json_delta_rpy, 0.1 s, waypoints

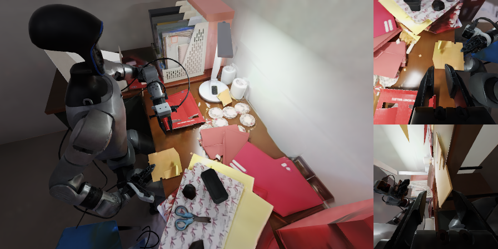R 97 -146 6, 86 50 -9, -10 0 -99, 47. L 188 -57 117, 5 -71 -70, -100 -7 0, 18. Camera 150 -427 647, 18 57 -80, 95 -30 0

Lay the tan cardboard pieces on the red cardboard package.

{"right": {"position": {"x": 2.2, "y": 1.8, "z": 0.5}, "rotation": {"roll": -0.5, "pitch": -0.1, "yaw": 0.0}, "grip": 0.03}, "left": {"position": {"x": 1.9, "y": -1.3, "z": 3.2}, "rotation": {"roll": 0.0, "pitch": 0.4, "yaw": 0.2}}}
